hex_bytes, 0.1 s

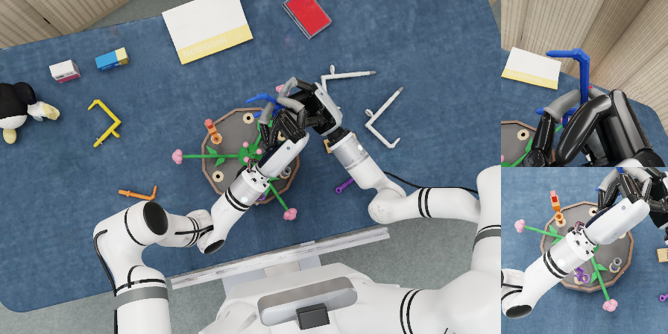R 69 723 196, -68 -73 -9, -20 7 98, 27, tips -21 100 117, -37 124 138, -30 83 79, -44 83 63, -60 81 54. L 49 691 196, -8 31 95, 86 -47 22, 9, tips 14 101 114, 41 112 136, 32 81 77, 43 81 61, 56 86 48. Camera 1008, 0 99 10, 100 0 0

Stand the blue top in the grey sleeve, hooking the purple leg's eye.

7F57FB810800800800C1A800800800800800800800800800800800800800800800800800800800800800FFF800800800800800800800800800800800800800800800
